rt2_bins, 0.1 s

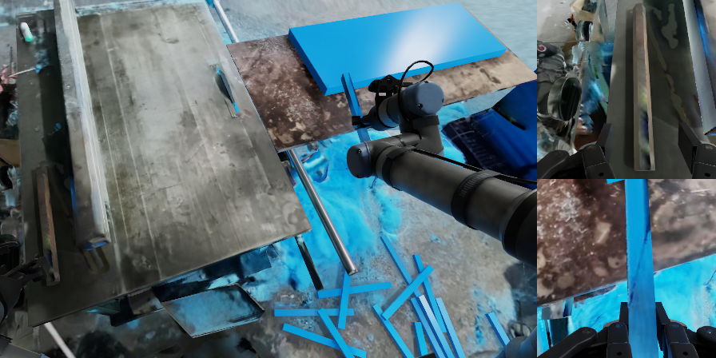R 711 -404 782, 46 -7 -88, -14 -99 0, 23. L 456 494 805, 64 12 -76, 18 -98 0, 57. Camera 210 99 1493, 45 -20 -87, -23 -97 11

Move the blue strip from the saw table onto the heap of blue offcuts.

0 112 113 127 128 128 121 255 128 128 128 128 128 128 87
